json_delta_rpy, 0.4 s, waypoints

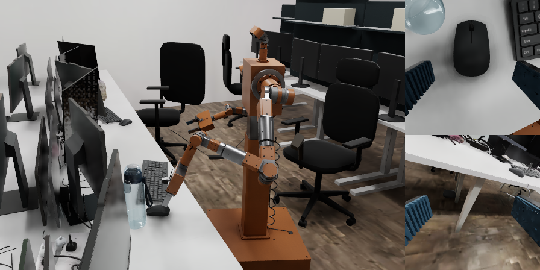R 390 -393 58, 93 0 -36, 12 -94 31, 88. L 495 577 78, 42 -6 -91, -14 -99 1, 88. Base. Camera 411 1973 867, -4 -94 -34, -100 5 0

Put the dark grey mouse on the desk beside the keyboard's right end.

{"right": {"rotation": {"roll": 0.1, "pitch": 0.0, "yaw": -0.1}}, "left": {"position": {"x": 24.0, "y": 0.6, "z": -51.1}, "rotation": {"roll": 0.2, "pitch": 0.5, "yaw": -0.1}}, "base": {"forward": -0.2, "left": 0.1, "turn_left": 0.0}}
